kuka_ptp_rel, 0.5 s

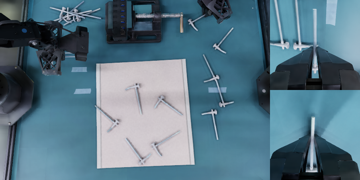R joints -50 18 22 -1 49 100, 292 -226 14, 1 0 -100, -86 -52 -1, 3. L joints 25 -16 49 6 52 21, 114 261 78, 11 0 -99, -99 1 -11, 2. Camera -159 4 784, 22 3 -97, 0 -100 -3

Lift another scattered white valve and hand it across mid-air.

R: GRIP(0.0)
L: PTP_REL {A1 0.39, A2 7.21, A3 3.62, A4 0.45, A5 -10.95, A6 -0.68}
L: GRIP(0.0)
